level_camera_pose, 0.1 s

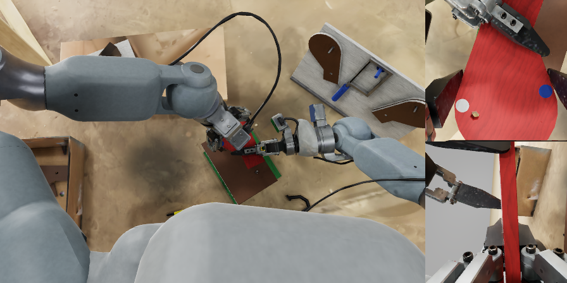R 57 955 162, -99 8 -14, 6 98 18, 8. L 61 944 201, 34 93 -10, -69 18 -70, 84. Camera 1190, 0 98 20, 100 0 0
R514739290401508486506598518008 L515736300534593490431518430084

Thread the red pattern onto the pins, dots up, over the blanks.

R514739290401508485506598519031 L515736300535593490431518430044
